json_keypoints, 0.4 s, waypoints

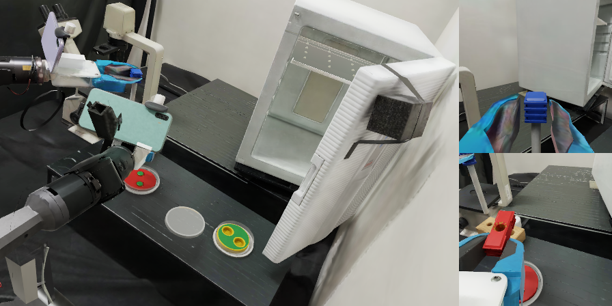R 337 -188 273, 90 25 -36, 26 -97 -2, 24. L 457 -71 354, 77 -64 3, -64 -77 0, 24. Camera -268 -525 775, 81 18 -56, 39 -87 29
{"right": {"points": [229.3, -218.6, 317.0, 331.1, -167.0, 273.7, 342.7, -209.8, 272.7]}, "left": {"points": [364.1, 5.3, 350.6, 442.8, -87.8, 354.3, 470.5, -54.2, 354.5]}}

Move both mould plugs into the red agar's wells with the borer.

{"right": {"points": [227.3, -218.6, 317.2, 334.5, -182.5, 276.0, 339.1, -202.0, 275.6]}, "left": {"points": [368.1, 10.7, 337.8, 452.7, -75.9, 340.8, 472.6, -50.4, 341.2]}}
